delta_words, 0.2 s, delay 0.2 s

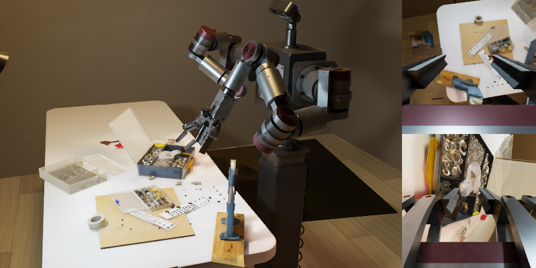R -83 765 1968, -72 69 -5, -69 -72 -4, 40. L -7 567 1421, -46 89 -6, -14 0 99, 82. Camera 870, 0 34 94, 100 0 0

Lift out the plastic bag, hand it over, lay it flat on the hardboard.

R left 1 away 1 tipaway 0 close 1 L left 17 up 4 away 18 cw 3 tipleft 3
